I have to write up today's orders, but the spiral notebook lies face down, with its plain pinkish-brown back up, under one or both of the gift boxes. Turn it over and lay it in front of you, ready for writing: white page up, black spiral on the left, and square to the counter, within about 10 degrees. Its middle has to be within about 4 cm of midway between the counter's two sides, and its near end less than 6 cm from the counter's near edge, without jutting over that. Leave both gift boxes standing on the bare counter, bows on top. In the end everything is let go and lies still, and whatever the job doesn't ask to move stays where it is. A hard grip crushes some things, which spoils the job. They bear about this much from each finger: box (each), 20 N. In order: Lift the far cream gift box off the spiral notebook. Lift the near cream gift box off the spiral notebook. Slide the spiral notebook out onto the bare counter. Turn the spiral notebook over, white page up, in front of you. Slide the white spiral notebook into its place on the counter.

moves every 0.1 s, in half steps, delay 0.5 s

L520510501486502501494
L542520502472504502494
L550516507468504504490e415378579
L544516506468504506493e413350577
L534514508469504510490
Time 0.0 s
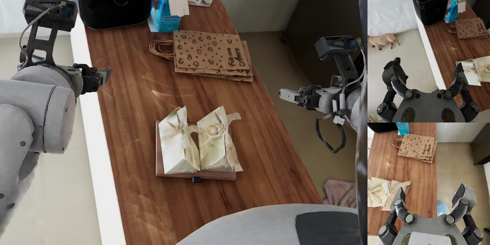C554 R591635381476560576596502529121e649644286 L473624366503554584600499497121e440636263

L538514508469504508493
L542516508468504506490
L542516508468504506493
L546514509470504506490
L546514509470504506493
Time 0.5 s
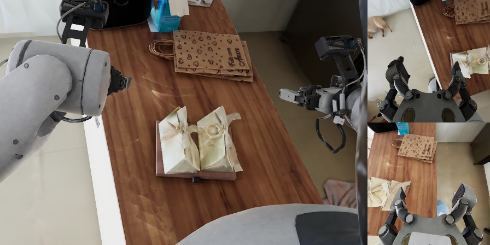C554 R591635381476560576596502529121e649644286 L486630366505577564600498494107e430616279

L548516509468502504491
L548518509470500504494
L556522507474496505494
L562524507474490503500
L538514506484494501500
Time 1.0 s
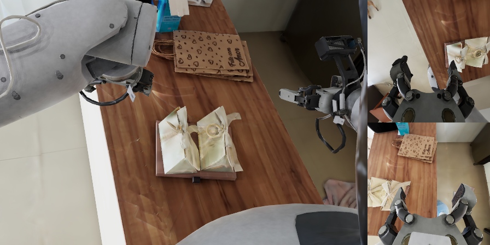C554 R591635381476560576596502529121e649644286 L498636367504593537599499490092e434594297

L536514508490490501500
L548522505488484501500e554480529
L554522501488486501500e558478529
L524510505496492504500
L520508505496492502500
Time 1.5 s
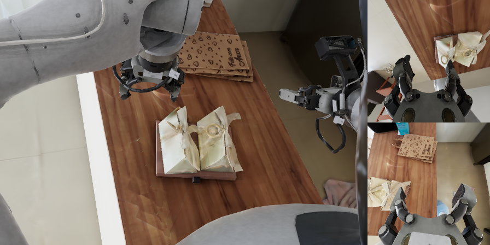C554 R591635381476560576596502529121e649644286 L511641368502599515600499494084e449583311

L524510505494490500500
L526512501494492500500e533476512
L522512499494494500500e532454506
L510504507498494504500
L508502506500496504500
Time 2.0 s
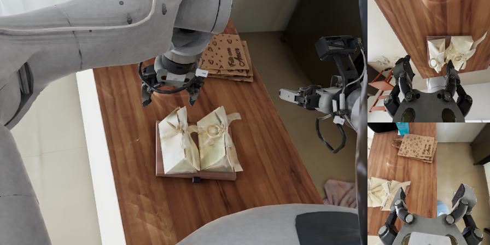C554 R591635381476560576596502529121e649644286 L520645369500600507600499506084e459579316

L510504503498496502500
L510504503498496502500
L510504505498496500500
L510504505498496500500
L506502502e514484501
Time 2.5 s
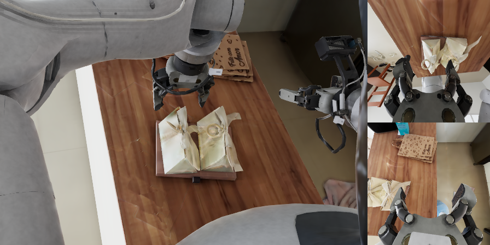C554 R591635381476560576596502529121e649644286 L526647369500600502599499511084e465574318

Le508484498
L496498504
hold
hold
hold
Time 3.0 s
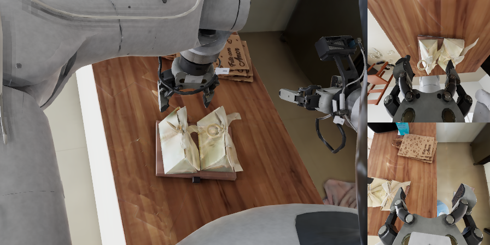C554 R591635381476560576596502529121e649644286 L529649369501600500599499514084e469572318

hold
hold
hold
L500530500
L500560500
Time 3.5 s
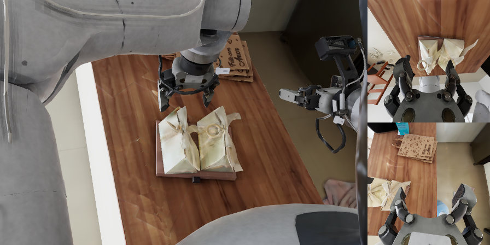C554 R591635381476560576596502529121e649644286 L528648370500600500599500514084e470571318

L500556494
L500550496
L500550500
L500548496e508514502
L500532496e508502502
L496524500
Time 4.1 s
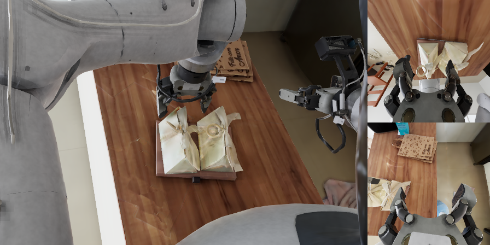C554 R591635381476560576596502529121e649644286 L528656369500600500599500514084e470575319

L498522502
L500522498
L500518498
L500516500e508492500
L498510500e510484501
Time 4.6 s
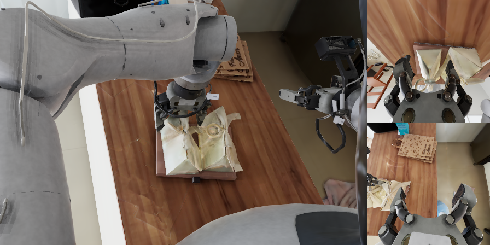C554 R591635381476560576596502529121e649644286 L528666370500600501599500514084e471579320

L494506502502500504494
L498508502502500502494
L500512500
L500512498
L500506500500500500494e506490500
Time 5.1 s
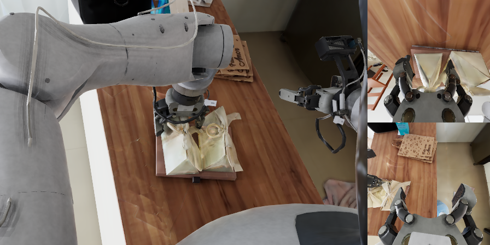C554 R591635381476560576596502529121e649644286 L528670369501600500599499514084e472581320

L500502500500500500494e506486500
L498500500502500502489
L498500500500500500489
L500500498500500500489
L498502500500500500489
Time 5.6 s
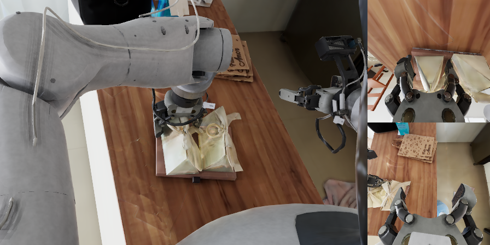C554 R591635381476560576596502529121e649644286 L528672369500600500599500515077e473580320

L498502498500500500494
L498502498500500500494
L500502500500500500494
L500502500500500500504
L498502498
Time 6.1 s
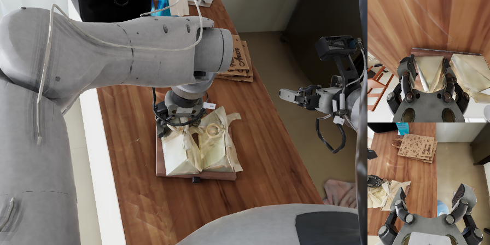C554 R591635381476560576596502529121e649644286 L528672370500600501599500514066e473579320

hold
L498480500
L498458502498504500500
L495462514500516500500
L491480522502528500500
L489492521502532502500
L489494523502534502500e518484501
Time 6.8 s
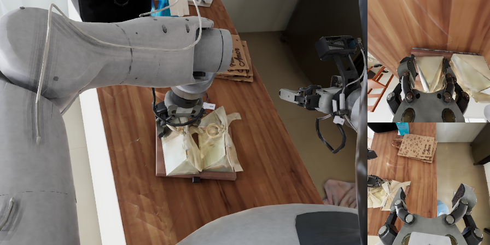C554 R591635381476560576596502529121e649644286 L528671369500600501599500514066e473578320

L489494523502534502500
L489494523502532502500
L491496524502534500500
L491496524502534500500
L489496521502534502500
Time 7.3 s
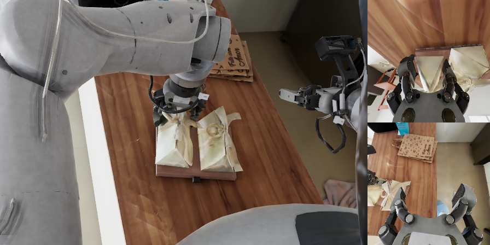C554 R591635381476560576596502529121e649644286 L526667372501600500599499489066e475574320

L489498519500534502500
L491498520500534500500
L491498522502532500500
L491498522502532500500
L491498522500534500500
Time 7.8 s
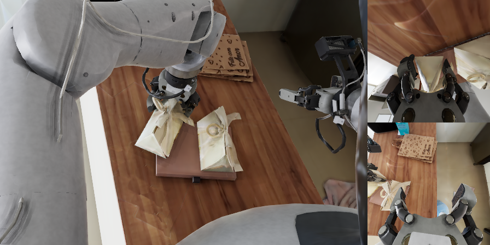C554 R591635381476560576596502529121e649644286 L524666378500600501590500457066e478573320

L489498521500534502500
L491498522502534502500
L493498522502534500500
L493498522500534500500
L491498522500532500500
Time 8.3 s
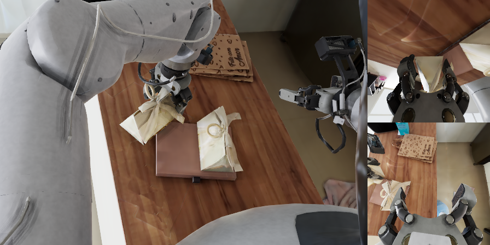C554 R591635381476560576596502529121e649644286 L521666382501600500571500430066e481575321

L491498522502532500500
L493506520502530500500
L495512518500526500500
L497522510500514500500
L500524506
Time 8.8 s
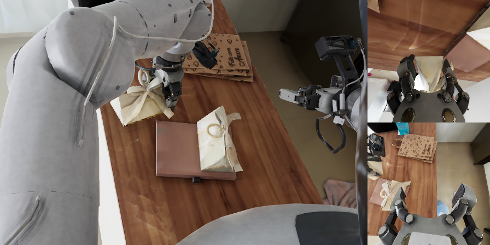C554 R591635381476560576596502529121e649644286 L518666387500600500545500411066e484578321

L502522502
L504518502e500522500
L504514502e498518500
L506510500
L500508502
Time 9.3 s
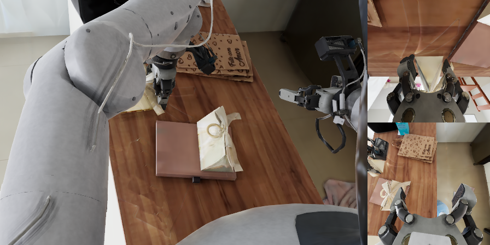C554 R591635381476560576596502529121e649644286 L517670390500600500528500404066e487583322

L504510502
L502510502
L502508502
hold
hold
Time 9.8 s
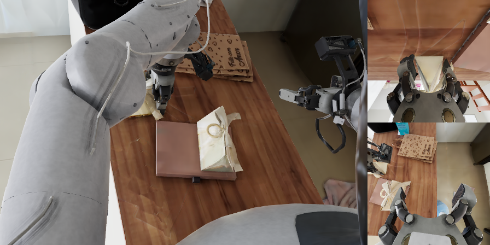C554 R591635381476560576596502529121e649644286 L517674390500600500528500404066e488587322

hold
hold
hold
L502498500500502500520
L502498500500502500520
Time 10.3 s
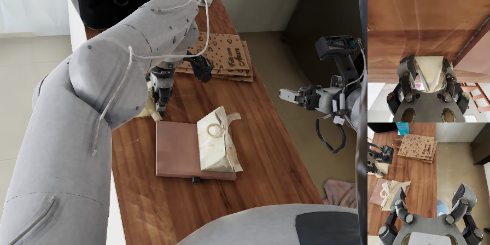C554 R591635381476560576596502529121e649644286 L517676390500600500528500404066e488588322

L502498500500500500514
hold
hold
hold
hold
L500464500
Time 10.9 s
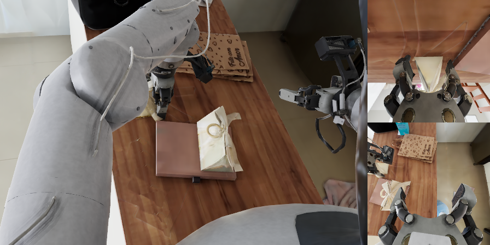C554 R591635381476560576596502529121e649644286 L517676390500600500527500404085e488587322

L500428500
L498410506
L498412504
L498412502
L498412504
L500446504
L500482502
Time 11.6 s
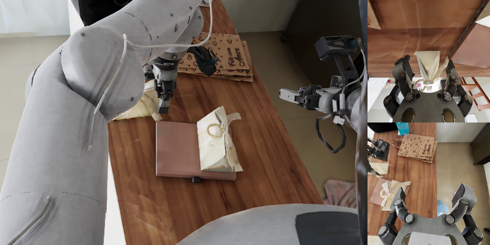C554 R591635381476560576596502529121e649644286 L517665390500600500527500404086e486581322

hold
hold
hold
hold
hold
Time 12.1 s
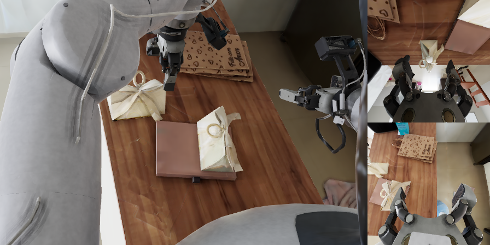C554 R591635381476560576596502529121e649643286 L518649390500600500527500404086e482572320

hold
R492502500496490496495 L475494487504490496500
R484504497492480492495 L449488473506480492500
R488504499492482492500e535460524 L442486471506482492500
R488504501493480490500e543450526 L448486469506482492500
R492504502493478486500 L444486465506480492500
R492502502493482490500 L446486469504482492500
R488504501492482492492e522460527 L448488469504482492500
R484504499491478489492e526450530 L444486467507478490500
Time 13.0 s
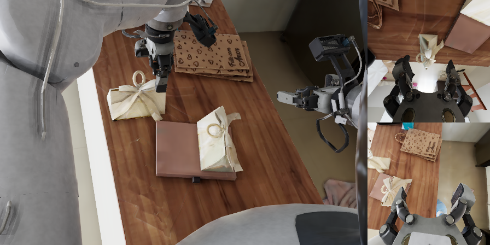C554 R587636380469564570592501540117e651641289 L510648387504600505538503408086e471567317

R494504502493482488495 L448488469506480492500
R492502504495482490495 L448488469506480492500
R486504499493478490500e506466528 L446486467507480490500e429510444
R484502499492480492500e510460529 L448486471504482492500e437514446
R492502504493482490495 L452488469504480492500
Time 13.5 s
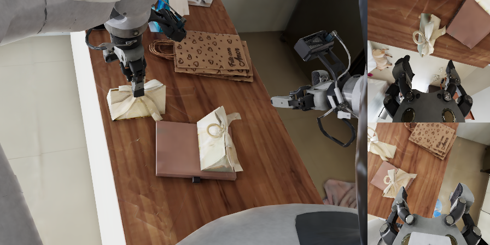C554 R583638379463573558582496558110e656632296 L496644379511599512555504417086e451561307

R488502501491478489500 L446486467507478490500
R484502501492480492500e498470530 L450488471506480492500
R482502501494480492500e500462530 L450488469506480492500
R488504501493478488500 L446486467507480490500
R488502501493482490500 L450488471506480492500
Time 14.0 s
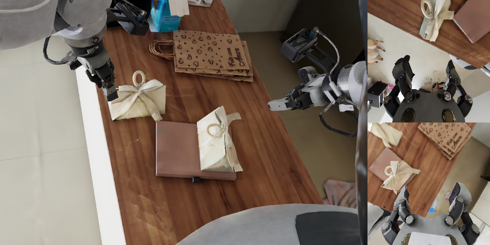C554 R580639378460580545569494572104e658624303 L482641371514597519570504429086e435561293

R482500501492482494492e488472529 L450488471506480492500e464534434
R480504497490478491492e490464531 L444486467507478490500e464542426
R490502501493482490495 L450490471507480490500
R484502499493482490500 L477496485502490496500
R478504497491480489500 L496498496
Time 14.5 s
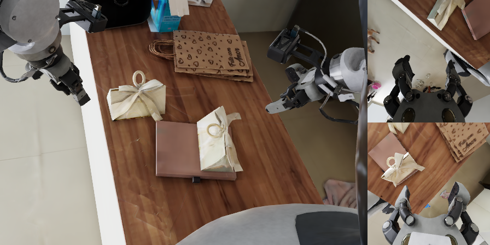C554 R576640378460586531553494584101e655618310 L468638364517594528583502444086e424565277

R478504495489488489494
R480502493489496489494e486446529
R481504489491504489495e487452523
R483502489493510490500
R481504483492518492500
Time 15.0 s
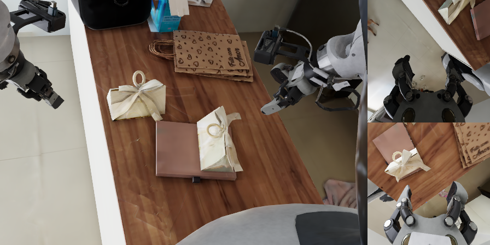C554 R571642376463591516536499593093e652611317 L459636358517592534589500455086e418571265

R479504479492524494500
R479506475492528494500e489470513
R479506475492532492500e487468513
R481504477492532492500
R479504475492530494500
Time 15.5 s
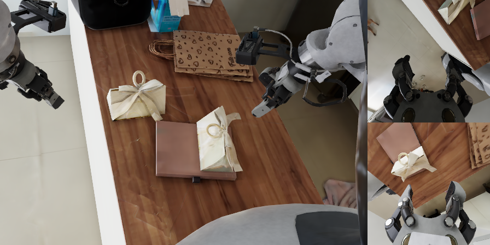C554 R567643373471595509544505590087e648601323 L460636358517593534589500455086e418570265

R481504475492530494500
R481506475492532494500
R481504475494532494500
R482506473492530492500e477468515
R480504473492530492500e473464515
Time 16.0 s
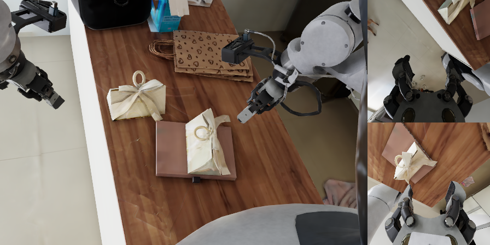C554 R562645367480597509569508572087e644595326 L460636358517593534589500455086e418570265

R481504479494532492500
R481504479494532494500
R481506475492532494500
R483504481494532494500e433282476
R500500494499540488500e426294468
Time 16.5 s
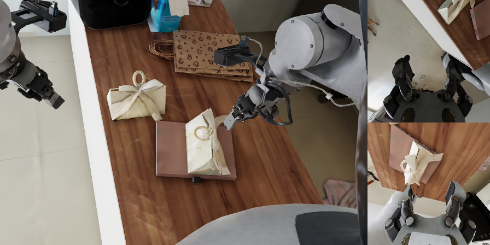C554 R558647361488599506589507546087e639589330 L460636358517593534589500455086e418570265

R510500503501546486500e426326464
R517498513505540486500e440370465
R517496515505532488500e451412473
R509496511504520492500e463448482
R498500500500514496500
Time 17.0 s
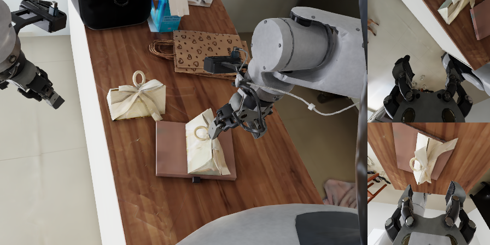C554 R551648353490600499595509530087e631573330 L460636358517593534589500455086e418570265

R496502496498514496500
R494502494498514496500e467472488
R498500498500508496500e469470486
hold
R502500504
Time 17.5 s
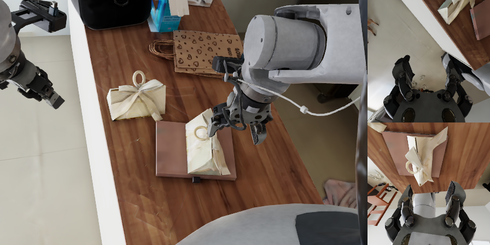C554 R552648353497600500600503507087e620553326 L460636358517593534589500455086e418570265

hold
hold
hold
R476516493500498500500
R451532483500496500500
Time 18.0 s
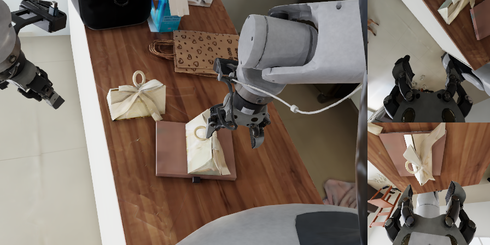C554 R551649352499600499600501500087e615549325 L460636358517593534589500455086e418570265

R455532477
R479546487500496500495e456502504
R494556496500498500495e460500502
R508556500
R502540498
R500532496e470500498
R500530498e464490492
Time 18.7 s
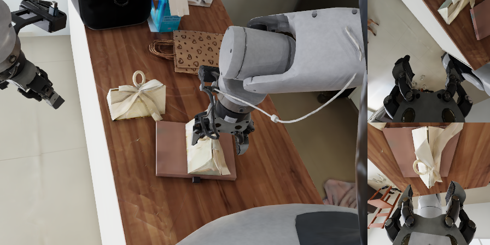C554 R543656349497600499600503502085e609552327 L460636358517593534589500455086e418570265

R506526504
R504520502
R500516498
R500512498e473490488
R500512498e467486486
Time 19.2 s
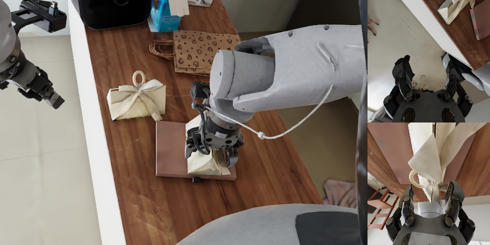C554 R544666349498600499600502502082e602553327 L460636358517593534589500455086e418570265

R506510502
R502512500
R500512500
R500508498500500500494e486498497
R500504500500500500494e488496495
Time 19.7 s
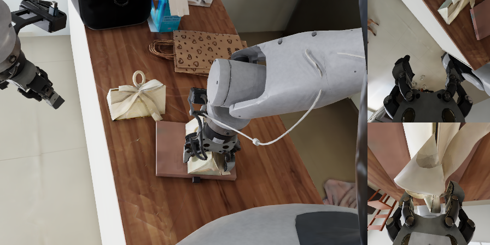C554 R544670349498600500600502502082e597553326 L460636358517593534589500455086e418570265

R502500500500500498489
R502500500498500500489
R502500500498500500489
R502500500500500500489
R502500498500500500489
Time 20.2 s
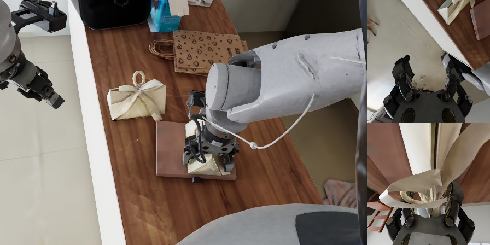C554 R544672349498600500600502502077e595552326 L460636358517593534589500455086e418570265

R502500498500500500494
R502500498500500500494
R500502498500500500494
R500500498500500500504
hold
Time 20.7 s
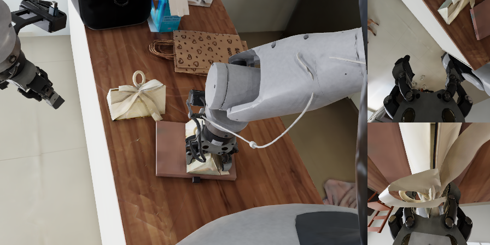C554 R544672349498600500600502503067e594552325 L460636358517593534589500455086e418570265

hold
R500480504
R499458510
R496462544
R492480570
R494494564
R495498560500498500500
R494498568
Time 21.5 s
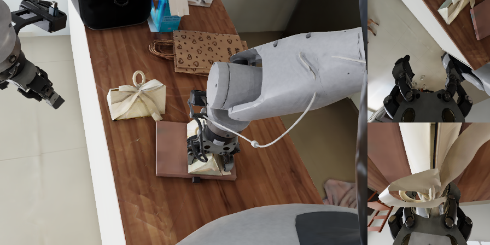C554 R545669349499600499600501503067e594552325 L460636358517593534589500455086e418570265

R494500570
R494500568
R494500572502498500500
R494500568
R493506562
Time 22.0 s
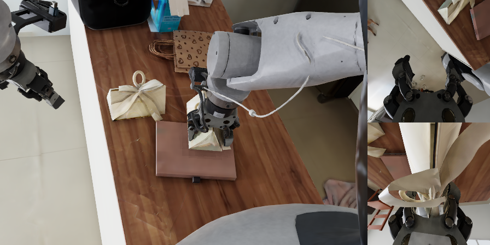C554 R544666365499600498600501504067e592554326 L460636358517593534589500455086e418570265

R493510556e489554517
R495510548e495552516
R493518526
R495524514
R496524504
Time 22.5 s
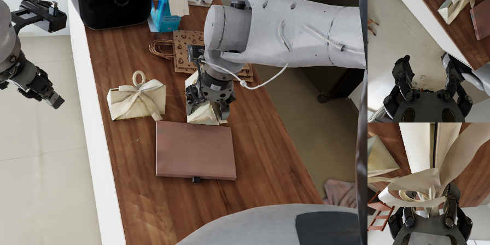C554 R543666381499600499600501505067e588563329 L460636358517593534589500455086e418570265

R496518504
R498512506
R498510506
R498510504
R498510504e508514504
